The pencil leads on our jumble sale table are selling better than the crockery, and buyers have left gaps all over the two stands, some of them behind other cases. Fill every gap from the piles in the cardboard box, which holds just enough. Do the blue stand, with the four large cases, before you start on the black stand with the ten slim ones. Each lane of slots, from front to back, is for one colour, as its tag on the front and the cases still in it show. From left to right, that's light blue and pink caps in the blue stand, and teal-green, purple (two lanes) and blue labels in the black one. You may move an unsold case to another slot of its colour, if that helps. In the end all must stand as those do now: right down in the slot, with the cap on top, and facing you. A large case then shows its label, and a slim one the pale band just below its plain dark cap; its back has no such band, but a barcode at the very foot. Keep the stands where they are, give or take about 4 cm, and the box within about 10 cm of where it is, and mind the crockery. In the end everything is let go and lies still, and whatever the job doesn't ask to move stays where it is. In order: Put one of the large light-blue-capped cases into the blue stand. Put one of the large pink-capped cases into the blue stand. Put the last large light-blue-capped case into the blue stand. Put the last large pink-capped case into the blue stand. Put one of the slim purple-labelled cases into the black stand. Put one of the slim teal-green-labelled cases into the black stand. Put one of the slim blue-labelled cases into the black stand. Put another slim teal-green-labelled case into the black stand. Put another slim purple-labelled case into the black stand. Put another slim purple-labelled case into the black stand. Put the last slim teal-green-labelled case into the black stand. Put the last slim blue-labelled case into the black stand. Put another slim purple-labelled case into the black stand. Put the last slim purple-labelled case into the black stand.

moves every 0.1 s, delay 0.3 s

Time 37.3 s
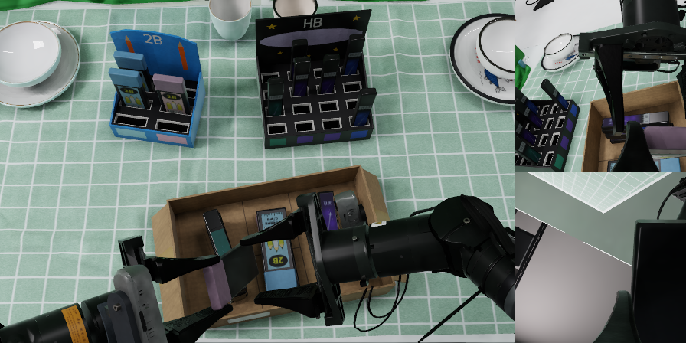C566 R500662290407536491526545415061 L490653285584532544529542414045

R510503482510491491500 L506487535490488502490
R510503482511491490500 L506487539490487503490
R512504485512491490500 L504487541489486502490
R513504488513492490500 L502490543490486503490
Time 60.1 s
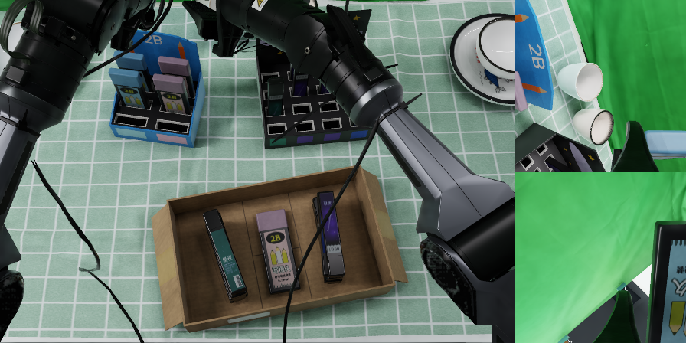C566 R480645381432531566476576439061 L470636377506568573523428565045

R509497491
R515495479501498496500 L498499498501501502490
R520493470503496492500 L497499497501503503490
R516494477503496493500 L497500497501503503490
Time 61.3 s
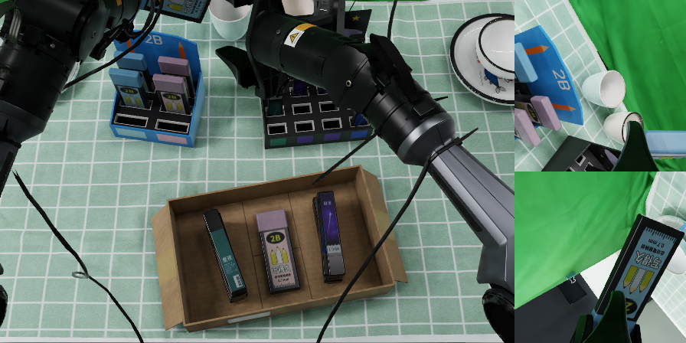C566 R490645363432544559506583444068 L466638372504570571547435560045

R520520464504486477506 L489504487502518518490
R522521464504486477506 L490504487502518518490
R524521464504485477505 L490504486502518518490
R526522465504485477500 L490505486502518518490
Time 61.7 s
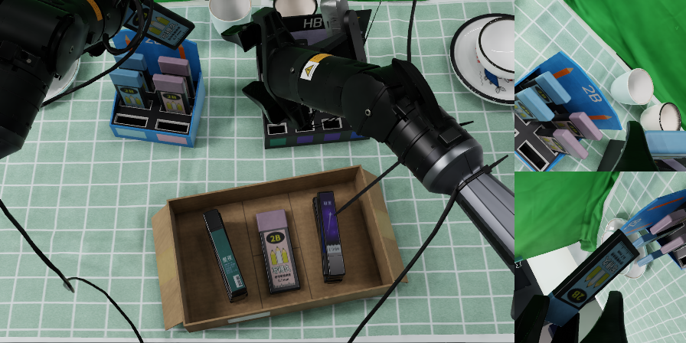C566 R495649352436556552533582453071 L461641367504571571569447549045

R518516476502490483500 L494503491502513512490
R519516476502490484500 L494503491502513511490
R522517474502489482500 L493504489502514512490
R519515478501491485500 L494503491502511510490
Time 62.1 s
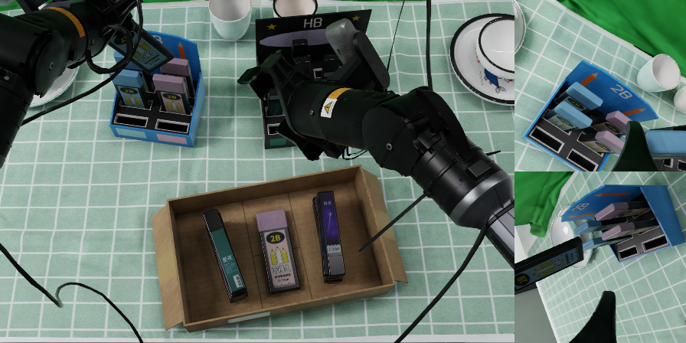C566 R503654341442567546557574464077 L457644361504572570587463534045

R521516477501490484500 L494503491502512511490
R525518474501489483500 L494504490502513512490
R521515478501491486500 L495503491502512510490
R524516477501490484500 L495504491502513511490
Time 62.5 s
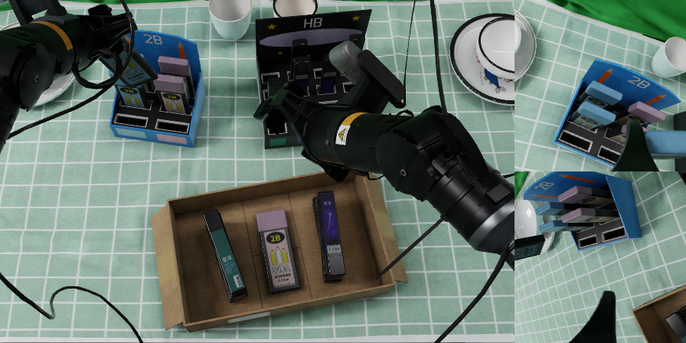C566 R509658334449574543571565473077 L454646358504572569594474521045

R527517476501489483500 L494505491502514512490
R523515479500491485500 L496504493502511510490
R526517478500490484500 L496506498502512511490
R529518476500489483500 L497507503503513511490
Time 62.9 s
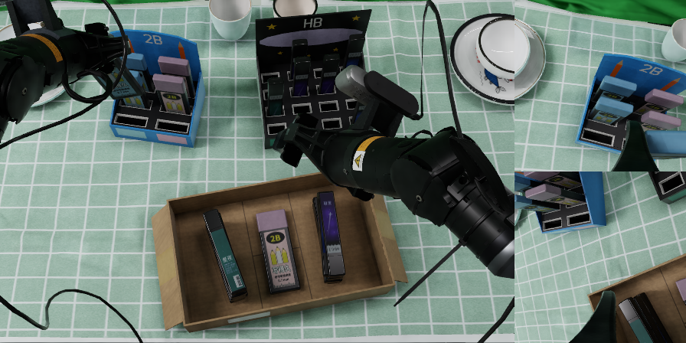C566 R516661327456580540582554483077 L451648354505572569599486508045

R526516479500491485500 L497507504503512510490
R527516478500490484500 L502511517502508506490
R529516478500490483500 L505516529502504502490
R528515480499491485500 L506516531
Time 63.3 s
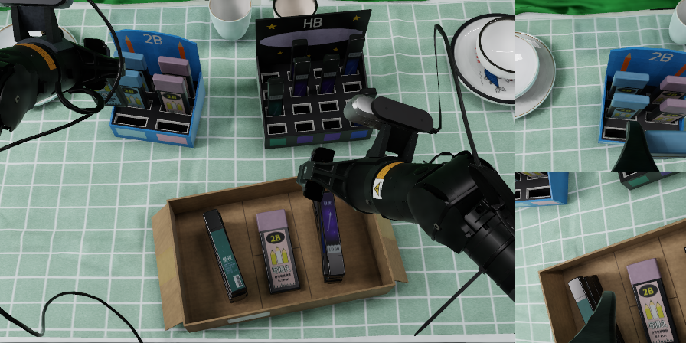C566 R524665320464586536591540494077 L449650352505573569600499494045

R528514480499491485500 L505526522
R527514481499491486500 L504531512
R526513483499492486500 L502533506
R520510488499495489500 L502533504
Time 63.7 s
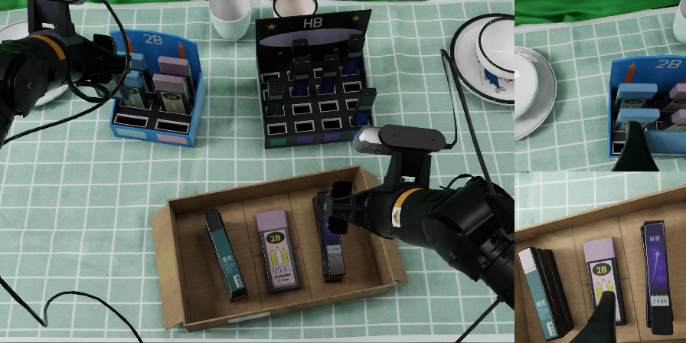C566 R532669313473590534596527505077 L449656359506572569599503489045

R514507492499497492500 L501528504
R510505494499498494500 L501524503
R509505495499498495500 L501520503
R508505495498499496500 L501517503
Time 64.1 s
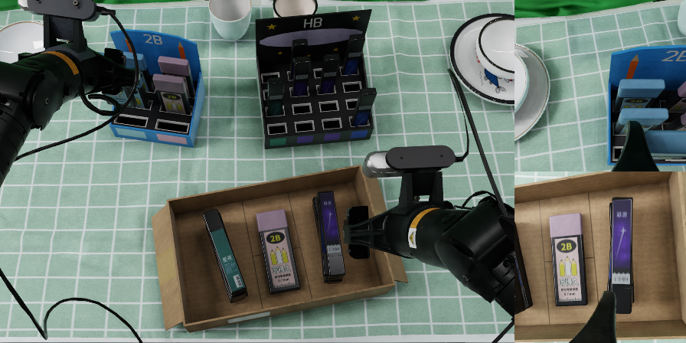C566 R538672309481593533598516513077 L450665360507572569599503488045

R507504496498499496500 L500513503
R506503497498500497500 L500512502
R505503498499500497500 L500512502
R505503498 L500513502
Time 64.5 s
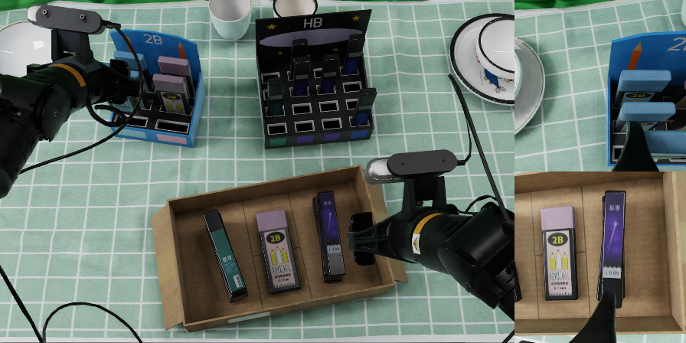C566 R540673308483593532598513515077 L450671360507572569599502488045

R505503499 L500513502
R504503499 L500511502
R503502499 L500508502
R502502499 L500506502
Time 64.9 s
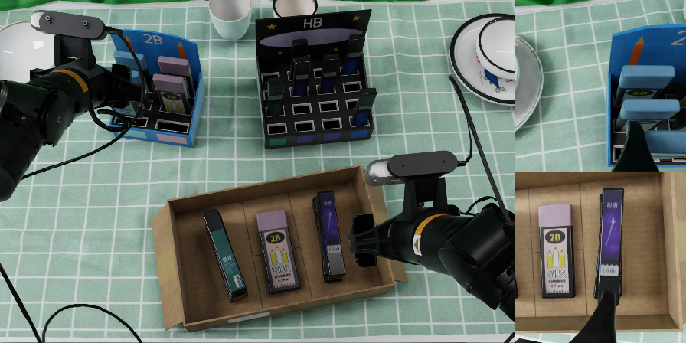C566 R540673307483593532598512516077 L450673360507571570599502488045

R501501499 L500505501
L500505501
L500505501
L500504501
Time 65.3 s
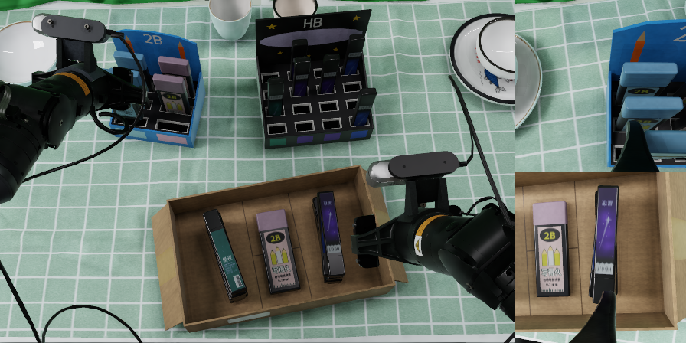C566 R541673307485594532598510516077 L450674360507571570599502488045

L501502501
hold
hold
hold
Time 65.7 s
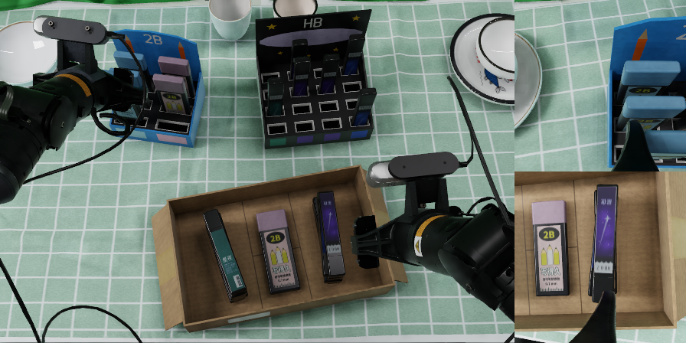C566 R541673307485594532598510515077 L450676361507571570599502488045

hold
L500502500
L500503500
L499506500
L499508500
L500507500
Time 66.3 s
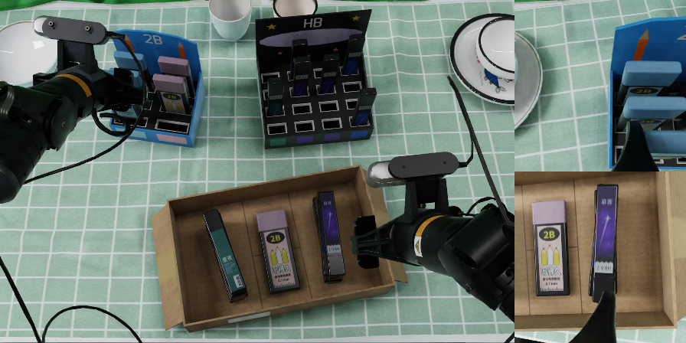C566 R541673307485594532598510515077 L450676361507571570599502489045

L500507500
L500507500
L500507500
L500508500
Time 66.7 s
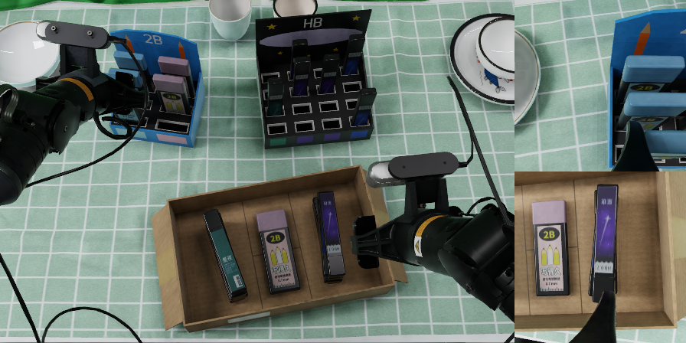C566 R541673307485594532598510515077 L450678361507571570599502489045

L500509501
L500508501
L500509500
L500509500
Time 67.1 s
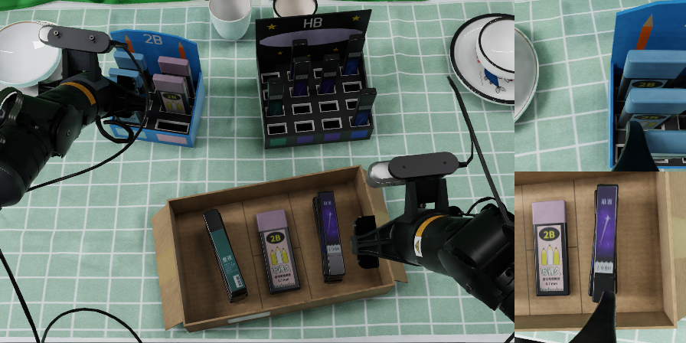C566 R541673307485594532598510515077 L450680361507571570599502488045

L500508500
L500508500
L500508500
L500508500
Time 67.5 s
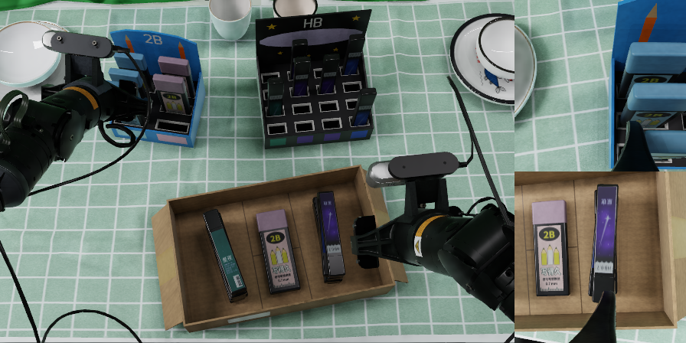C566 R541673307485594532598510515077 L450683361507571570599502489045

L500508500
L500508500
L500508500
L500505500
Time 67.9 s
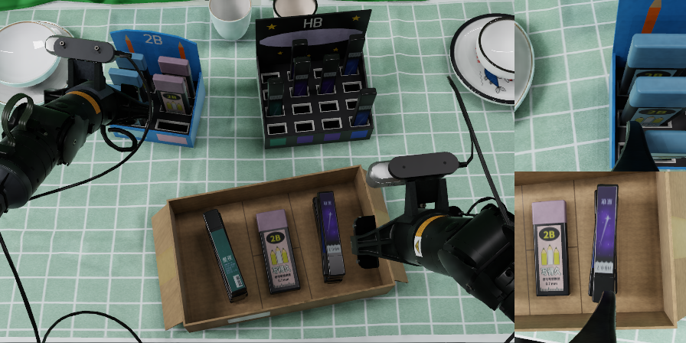C566 R541673307485594532598510515077 L450686361507571570599502489045

L500502500
hold
hold
R494502503498500500500 L500500500500500500514
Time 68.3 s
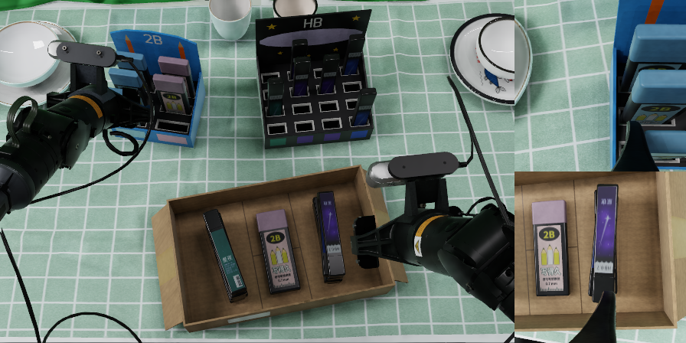C566 R541673307485594532598510515077 L449688361507571570599502489045

R488503505497500500500 L500500500500500500511
R475505507495499500500 L500496498500500500509
R465507508493498501500 L500491496
R463508508492498501500 L500489494
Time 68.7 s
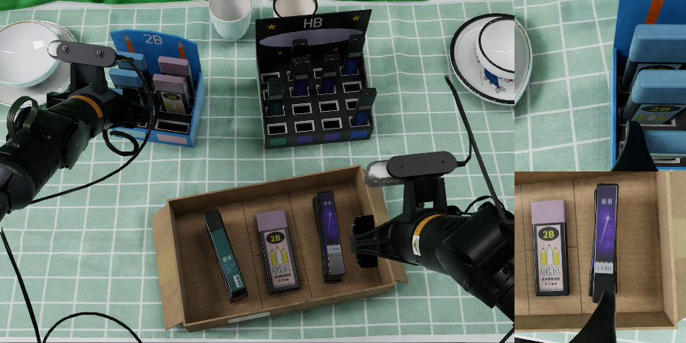C566 R540674307486594531598510515077 L450688361507571570599502489050

R462511506492499501500 L499479491
R461514504492499500500 L500469488499500499500
R459516504492499500500 L501463487
R469511502494500500500 L502470489
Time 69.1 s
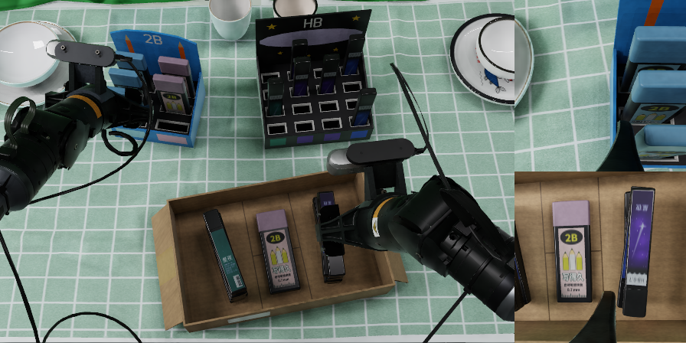C566 R530677310487596524598510517077 L449686360506571570599502489055

R472512500494500500500 L506469485498501497500
R471513499494500500500 L510467480497503496500
R468516498493500499500 L513462477497504495500
R476512498495500500500 L511469481498503496500
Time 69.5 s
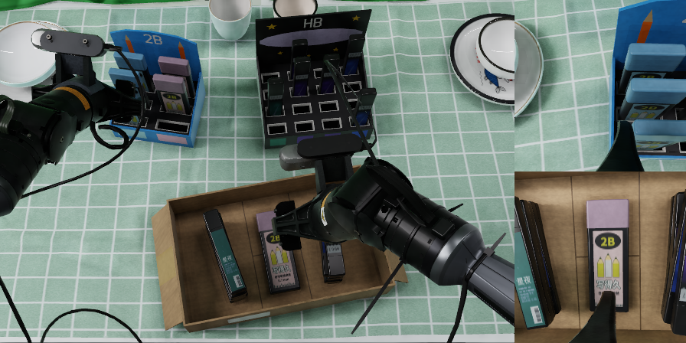C566 R519682312488598516598509518077 L449677358506571570599501490055

R484507498496500500500 L513478479498504495521
R489504498 L514485477498505495521
R490502498 L515488477498506495510
R492502497 L514491478497506495500
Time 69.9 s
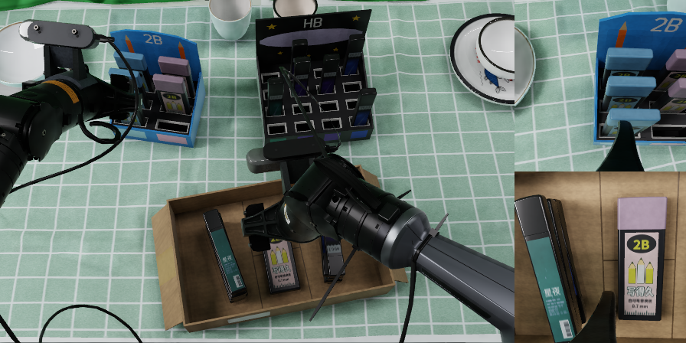C566 R510687312490599511598508518077 L451667352511572568599497488060

R493501498 L512495480497505496500
R494501499498500501500 L510496482497504497500
R495500499 L508498486498503498500
R497499498 L507499487498503498506
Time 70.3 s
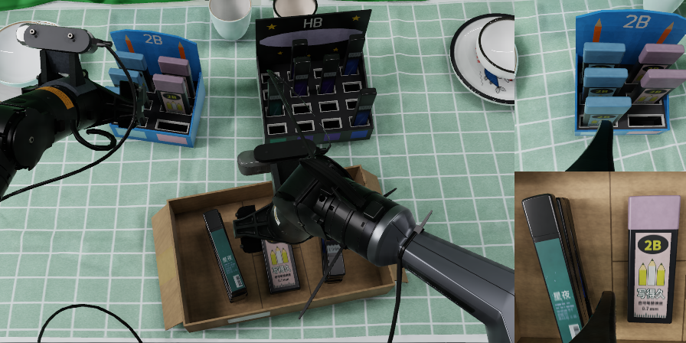C566 R508689312490599509598508518077 L455663347517572568598491484075

R498498498 L507500487498504498506
R498498499 L508500486498504498500
R498498499 L508501486498504498500
R499498499 L507501488498503498500
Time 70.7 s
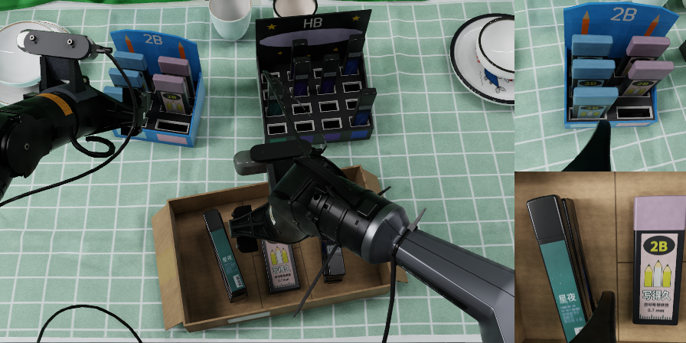C566 R507689312490599509598508518077 L456662344520572567598489482079

L506501490498503498500
L505500492499502499500
L505500493
L504499494
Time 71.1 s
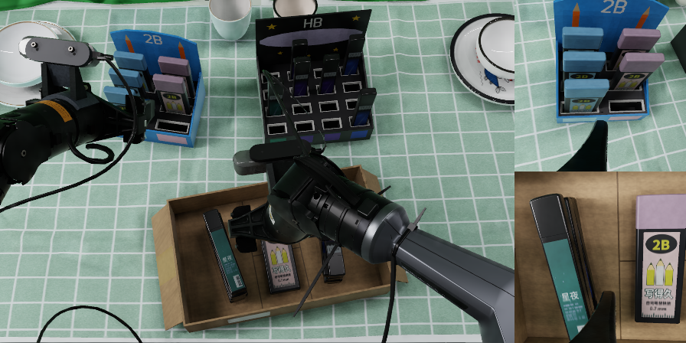C566 R507689311490599508598509518077 L457662342523572566597487481081

L503499495
L502499496
L501500497
L501501498
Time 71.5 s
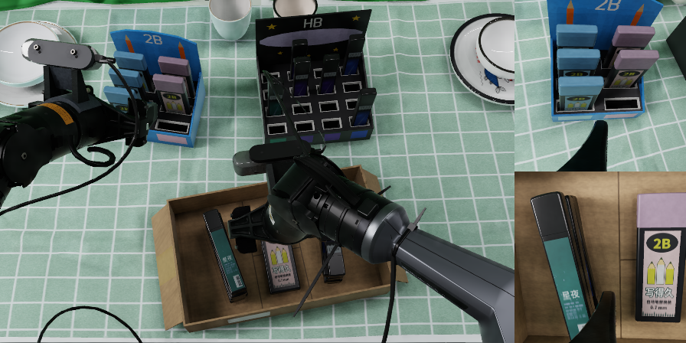C566 R507689311490599508598509518077 L458662341524572565597486480081

hold
hold
hold
hold
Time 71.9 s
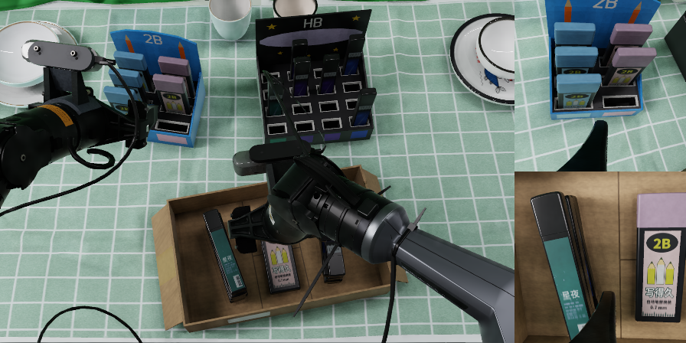C566 R507689311490599508598509518077 L458662341524572565597486479081

R500505498499500499500
R500511497498500498500
R502525493495500495488
R503538489492500492488
R504536488492501493493
R504537489493501494500
R503539491495501495500
R501537495497500497500
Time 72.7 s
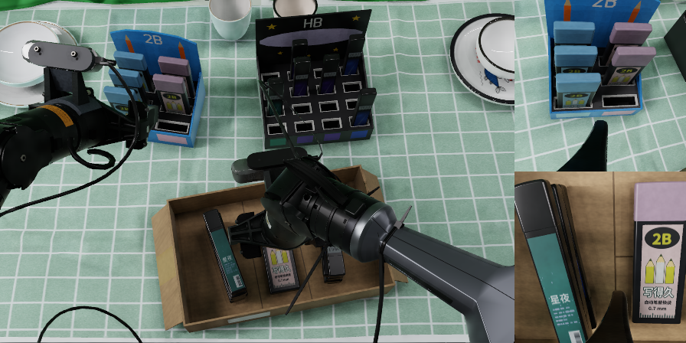C566 R507695310495600503598505518066 L459662340524572565597486479081

R500533497
R499524499
R499519499
R500513499
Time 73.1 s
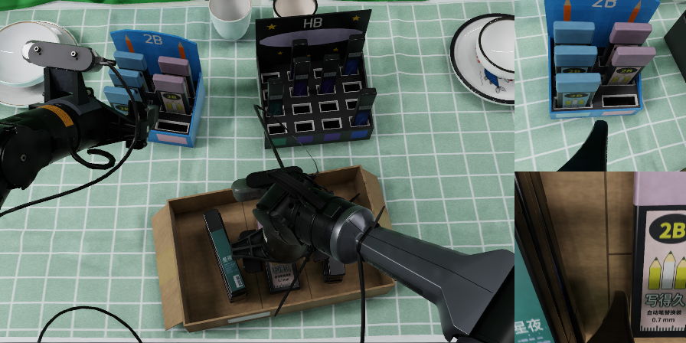C566 R509706307500600497598500518065 L459662340524572565597486479081

R500509499
R500507499
R501506499
R501506499
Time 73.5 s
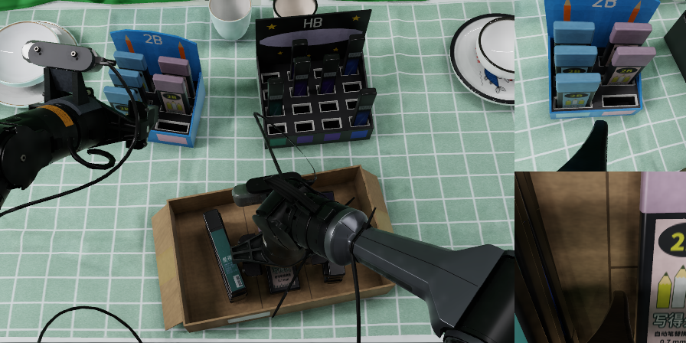C566 R508710307500600497598501518065 L459662340524572565597486479081

R501506499
R501505499
R500503499
R500502499500501500460
R500501499500501500460
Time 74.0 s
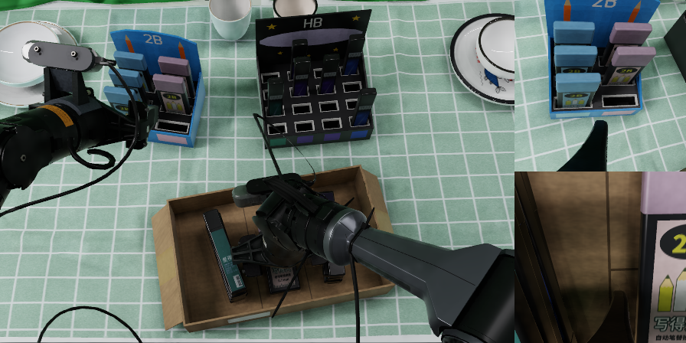C566 R508711307500600497598501518065 L459662340524572565597486479081

R500500500500501500460
R500500500500500500460
R500500499500500500460
R500500500500500500460
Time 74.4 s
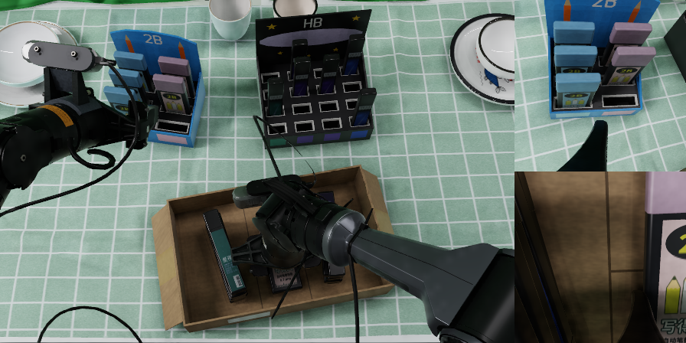C566 R508711307500600497598501518045 L459662340524572565597486479081

R500493500
R500487499
R500472500
R499458501502500502490
R499454502503500503490
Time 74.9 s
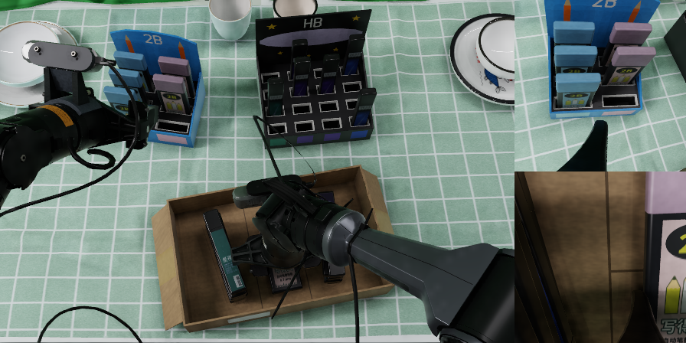C566 R508711307500600497598500517045 L459662340524572565597486479081

R503453507508498503490
R507454512511497501490
R510453517514496500490
R514454523518495499490 L504496501499500498500
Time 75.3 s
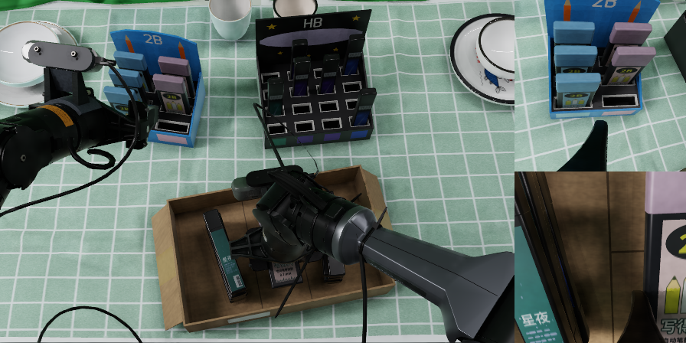C566 R508702307499600498598502517045 L459662340524572565597486479081

R516455526520495498490 L508493502498499497500
R515462523518496498490 L509492502498499497500
R517461526520496497490 L520484506495497493500
R519458529522495496490 L529479509492495489500
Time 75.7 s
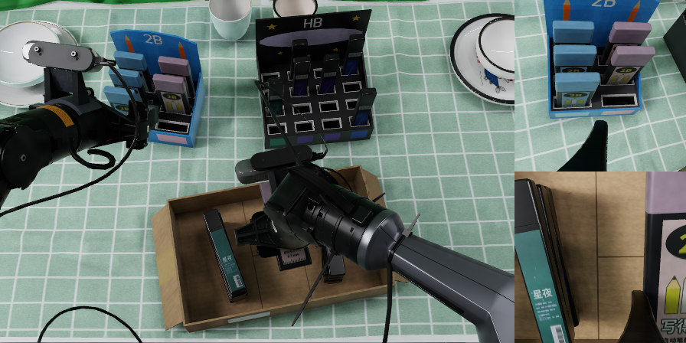C566 R511689312498599512598499522045 L459662340525572564597486479081

R520458530523496495490 L536477509489493487500
R521462529523497494490 L538479507488492487500
R518469524519498495490 L532485504489493490500
R516473524519498494490 L532488502488493490500
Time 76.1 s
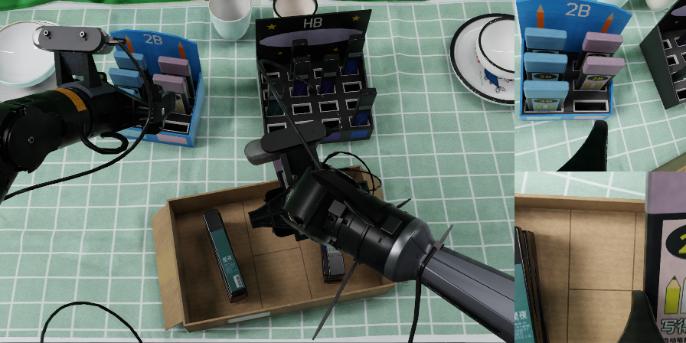C566 R516679320500595532596491526045 L467655342530573562595475483081

R515473525520499493490 L535490502488492490500
R513475522518499495490 L530492502489493491500
R511476523519499494490 L532496500489492491500
R510476524520498493490 L535498498488491491500
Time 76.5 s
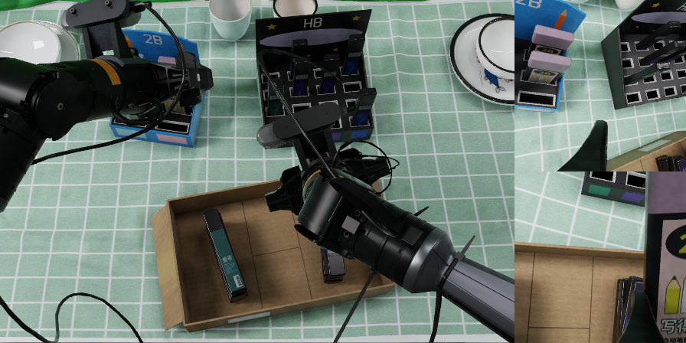C566 R521671327506587550594479525045 L480649343536575555592461494081

R508479521517498494490 L531500498489492493500
R505481522519497493490 L532504497488492493500
R502483522520497493490 L531506497489492493500
R501486518517497494490 L524506498492494495500
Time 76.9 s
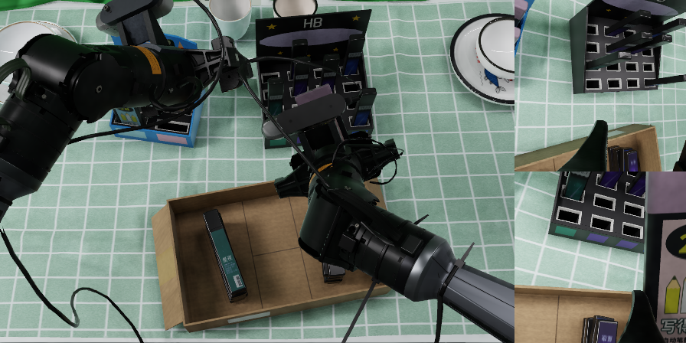C566 R525667333512575565592467521045 L492646342541577548586450507081

R495491519517495493490 L518505499494495497500
R490496519518492491490 L513504500495496498500
R490497515515493493490 L508503501497497499500
R489498511512493495490 L503503503
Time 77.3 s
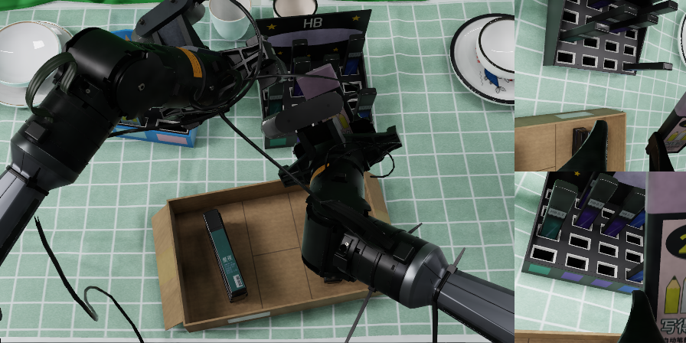C566 R526663339515562577589457517045 L502647340544579542581445520081

R489499509510494496490 L500502503
R489500507509494496490 L500502504
R490500506508495497490 L500502504
R491499505507495497490 L500502504
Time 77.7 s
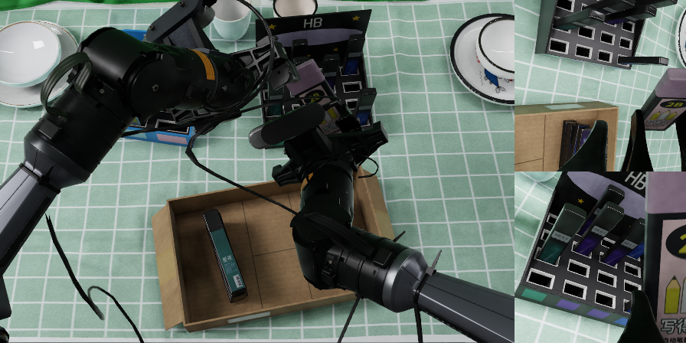C566 R522665343512550586584449518045 L504647339545580541579444524081

R494496505505497498490 L499501503
R494497504505497498490 L499500502
R493498503505497498490
R493499503505496498490
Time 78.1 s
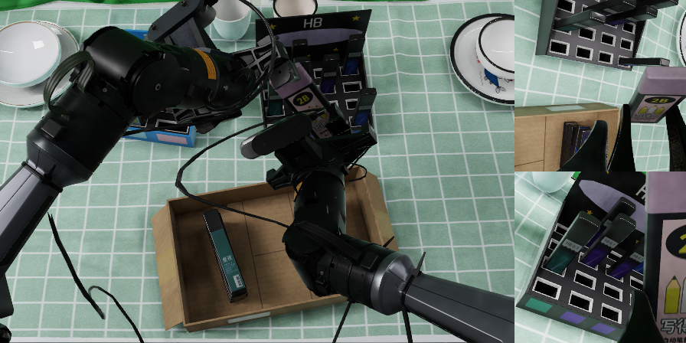C566 R519667344508544589581445520045 L505647340544580541579444524081

R495497502504497499490
R497495502503498499490
R498494502
R499494502
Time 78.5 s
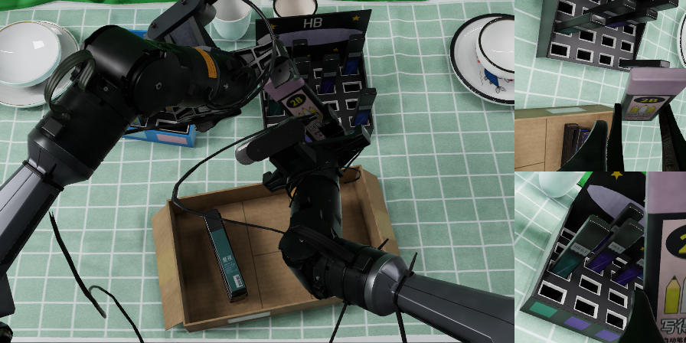C566 R517668344506542591580444521045 L504647340544580541580444523081

R499494502
R499494502
R500495502
R500496502
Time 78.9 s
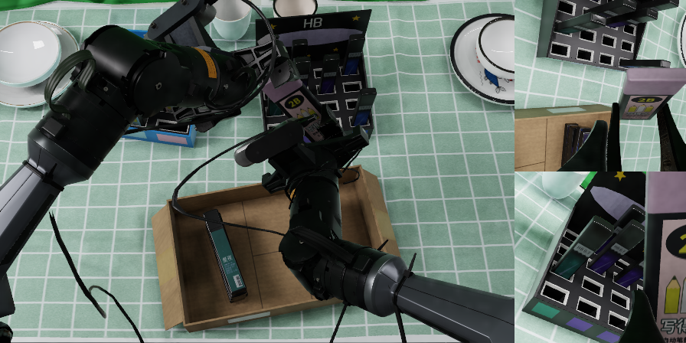C566 R517669344505541591580443521045 L504647340544580541580444524081

R501497501
R501497501
R501498501
R501498501
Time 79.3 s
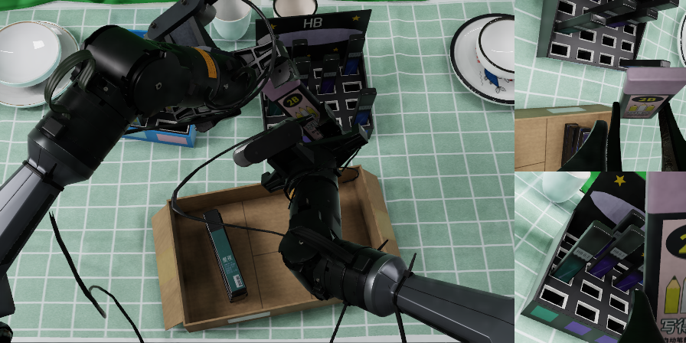C566 R516668345505540591579442521045 L504647340544580541580444524081

R501498501
hold
hold
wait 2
L502504504500500500493
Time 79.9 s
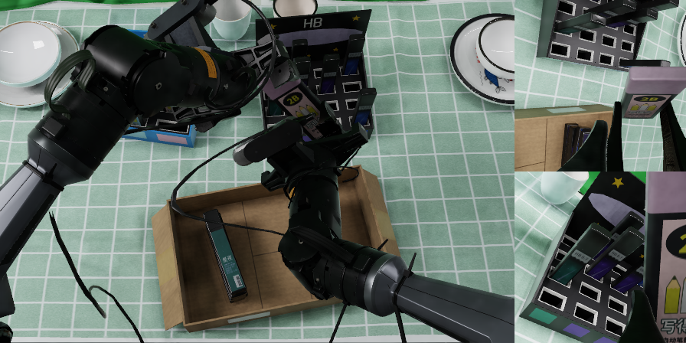C566 R516667345505540592579442521045 L504647340544580541580444524081

L503507508500500500493
L507514517500500500484
L509518524500499500487
L510517525501500499493
L509514521
L508509514
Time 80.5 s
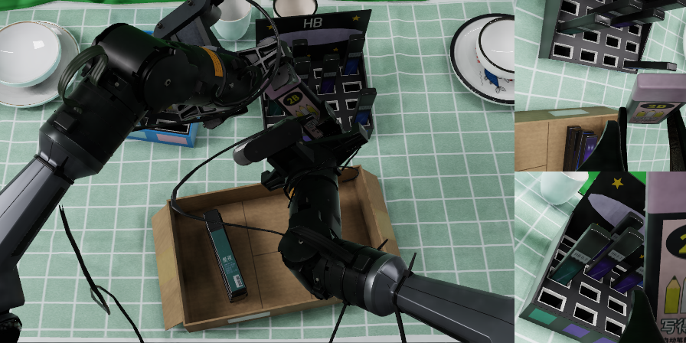C566 R516667345505540592579442521045 L506651343542581540580446525065

L508505509502500498500
L506501506502500498500
L504498504
L503497503
